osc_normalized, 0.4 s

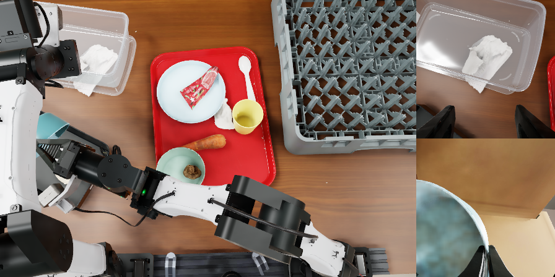R 240 343 245, 40 91 12, -19 -5 98, 4. L 429 316 245, 58 8 -81, 9 -100 -3, 49. Camera 43 32 891, 30 -2 -95, -3 -100 1

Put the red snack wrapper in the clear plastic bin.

[0.010, -0.285, 0.009, -0.049, 0.141, -0.115, 0.99, 0.008, -0.125, -0.064, 0.014, 0.033, -0.100, -0.06]
